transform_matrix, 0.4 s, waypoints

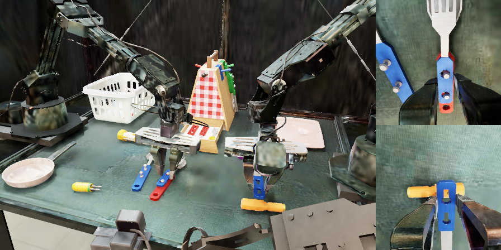R -180 -218 68, -6 1 -100, -18 98 2, 22. L -133 5 28, 0 1 -100, -1 -100 -1, 19. Camera -727 -251 432, 87 29 -40, 32 -95 0
right matrix: -0.982 -0.179 -0.065 -0.180 -0.179 0.984 0.006 -0.218 0.063 0.018 -0.998 0.068; gripper: 0.022
left matrix: 1.000 -0.011 -0.003 -0.133 -0.011 -1.000 0.011 0.005 -0.003 -0.011 -1.000 0.028; gripper: 0.019

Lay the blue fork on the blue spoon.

right matrix: -0.982 -0.176 -0.062 -0.180 -0.177 0.984 0.013 -0.217 0.059 0.024 -0.998 0.069; gripper: 0.000
left matrix: 1.000 -0.003 -0.006 -0.134 -0.003 -1.000 -0.008 0.002 -0.006 0.008 -1.000 0.036; gripper: 0.000
